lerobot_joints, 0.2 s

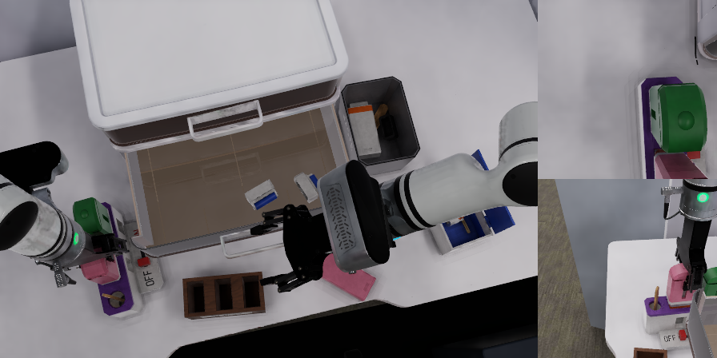R joints 33 85 -117 -107 86 61 -39, 262 5 279, 1 71 -70, 100 -1 0, 58. L joints -48 -79 130 83 -69 -81 -49, 327 244 159, 1 0 -100, 8 -100 0, 33. Camera 159 27 978, 27 -6 -96, -21 -98 0
{"right_j1.pos": 32.6, "right_j2.pos": 84.5, "right_j3.pos": -116.5, "right_j4.pos": -106.7, "right_j5.pos": 85.7, "right_j6.pos": 61.4, "right_j7.pos": -39.0, "right_grip.pos": 92, "left_j1.pos": -47.6, "left_j2.pos": -78.6, "left_j3.pos": 129.5, "left_j4.pos": 83.5, "left_j5.pos": -68.7, "left_j6.pos": -81.1, "left_j7.pos": -49.3, "left_grip.pos": 53}

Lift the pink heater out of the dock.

{"right_j1.pos": 32.6, "right_j2.pos": 84.5, "right_j3.pos": -116.5, "right_j4.pos": -106.7, "right_j5.pos": 85.7, "right_j6.pos": 61.4, "right_j7.pos": -39.0, "right_grip.pos": 93, "left_j1.pos": -48.4, "left_j2.pos": -76.7, "left_j3.pos": 128.3, "left_j4.pos": 85.6, "left_j5.pos": -70.3, "left_j6.pos": -83.1, "left_j7.pos": -50.3, "left_grip.pos": 1}
